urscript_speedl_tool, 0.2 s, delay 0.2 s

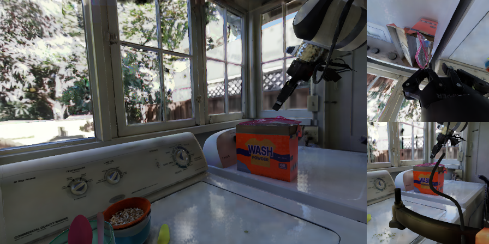R 352 15 665, -34 83 44, -60 17 -78, 36. Camera 310, 0 8 100, 100 6 0

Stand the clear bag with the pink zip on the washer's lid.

speedl(in_tool([-0.008, -0.027, 0.015, -0.01, -0.05, -0.04]), a=5)
rq_move(147)
